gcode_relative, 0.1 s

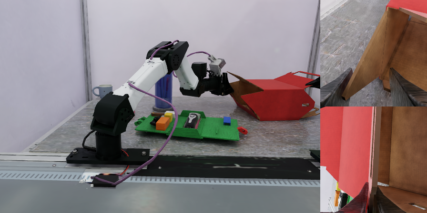R 388 -384 139, 70 68 -22, 7 -38 -92, 3. L 557 -119 83, 51 -86 3, -86 -51 1, 36. Camera -551 157 300, 96 4 -26, 4 -100 0

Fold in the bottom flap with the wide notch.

T1 G91 G1 X0.0 Y0.0 Z0.0 A0.0 B0.0 C0.0 S0.0
T2 G91 G1 X-2.1 Y-0.3 Z1.1 A0.0 B0.0 C-0.3 S36.0
